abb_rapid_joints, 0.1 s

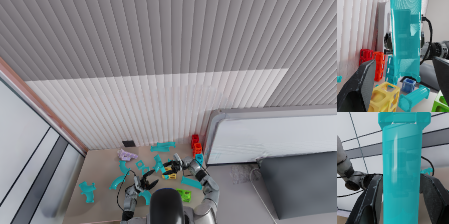R joints -47 -33 40 20 67 3 76, 256 19 211, -25 94 22, 93 30 -22, 39. L joints 0 28 -3 -9 -48 -4 -63, 241 64 178, 36 -86 37, -93 -32 16, 59. Camera -47 -11 1051, 66 -4 -75, -10 -99 -3
T_ROB_R: MoveAbsJ [-46.8,-33.3,39.5,20.0,66.8,2.9,76.5], vmax, fine, tool0;
T_ROB_R: g_MoveTo 39.1;
T_ROB_L: MoveAbsJ [0.1,27.9,-3.0,-8.6,-48.1,-3.6,-63.2], vmax, fine, tool0;
T_ROB_L: g_MoveTo 59.5;

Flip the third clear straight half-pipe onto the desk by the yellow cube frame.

T_ROB_R: MoveAbsJ [-47.0,-31.3,38.7,21.5,67.8,1.5,77.5], vmax, fine, tool0;
T_ROB_R: g_MoveTo 0.0;
T_ROB_L: MoveAbsJ [0.4,27.0,-3.5,-8.4,-48.0,-4.4,-63.2], vmax, fine, tool0;
T_ROB_L: g_MoveTo 60.4;
